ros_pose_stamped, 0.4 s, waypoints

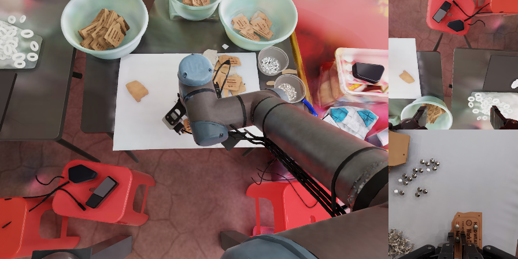R 463 -75 27, 0 0 -100, -99 -15 0, 11. L 374 373 418, 45 2 -89, -2 100 1, 87. Camera 178 -44 768, 32 -5 -95, -3 -100 4
right_pose: {position: {x: 0.4627, y: -0.0751, z: 0.0265}, orientation: {x: -0.759, y: 0.651, z: 0.001, w: 0.003}}
right_gripper: {position: 0.0106}
left_pose: {position: {x: 0.3738, y: 0.3729, z: 0.4179}, orientation: {x: -0.009, y: 0.972, z: 0.009, w: 0.233}}
left_gripper: {position: 0.0873}

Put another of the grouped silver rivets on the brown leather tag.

right_pose: {position: {x: 0.4633, y: -0.0747, z: 0.0440}, orientation: {x: -0.760, y: 0.650, z: 0.001, w: 0.003}}
right_gripper: {position: 0.0209}
